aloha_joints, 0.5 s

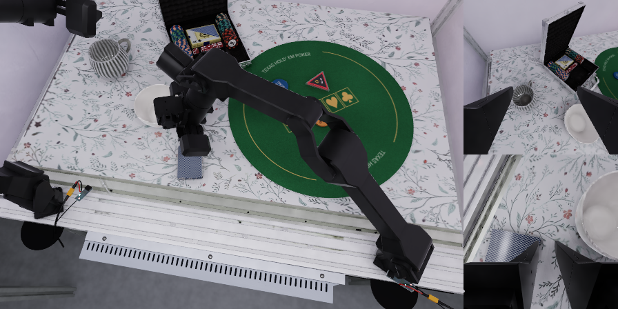R joints -1 144 134 -63 -20 -47, 204 115 58, -17 41 -90, 92 39 0, 21. L joints 51 69 75 -45 0 0, 340 321 275, 74 -18 -64, -24 -97 0, 86. Camera -112 -67 694, 40 7 -91, 16 -99 -1
[0.885, 1.212, 1.302, -0.788, 0.004, 0.004, 1.00, -0.020, 2.509, 2.345, -1.101, -0.347, -0.827, 0.24]

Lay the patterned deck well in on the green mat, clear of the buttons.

[0.885, 1.212, 1.302, -0.788, 0.004, 0.004, 1.00, 0.071, 2.235, 1.864, -0.794, -0.146, -0.262, 0.55]
